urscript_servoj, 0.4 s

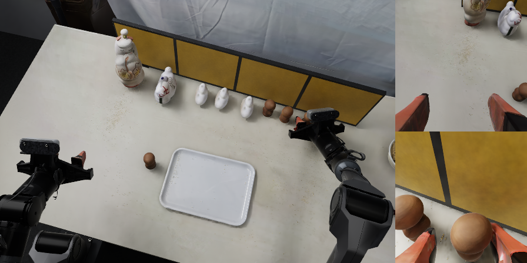R joints -4 131 -75 -58 -29 41, 558 -252 44, 78 34 -53, 40 -92 0, 54. L joints 7 35 -31 0 44 0, 199 330 228, 74 14 -66, 17 -99 -2, 57. Camera -8 -48 985, 42 11 -90, 26 -97 0
servoj([-0.0745, 2.2917, -1.3006, -1.0168, -0.4988, 0.7079]) # right
rq_move(117) # right
servoj([0.1284, 0.6106, -0.5425, -0.0084, 0.7644, 0.0085]) # left
rq_move(110) # left

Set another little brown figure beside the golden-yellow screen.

servoj([-0.0754, 2.2838, -1.3018, -0.9979, -0.5116, 0.6961]) # right
rq_move(114) # right
rq_move(108) # left
